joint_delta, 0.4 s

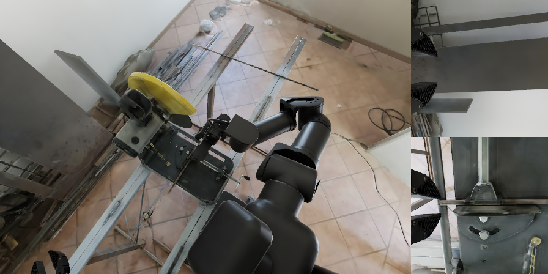R joints 15 -68 10 -149 41 55 76, 331 -304 99, 32 0 -95, 95 1 32, 21. L joints 4 23 33 -145 32 65 -22, 482 324 292, 93 -27 -24, -28 -96 -1, 36. Camera 134 -17 1025, 19 -31 -93, -85 -53 0

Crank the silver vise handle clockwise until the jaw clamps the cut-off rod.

R503507493499512492510501 L500500500500500500500499
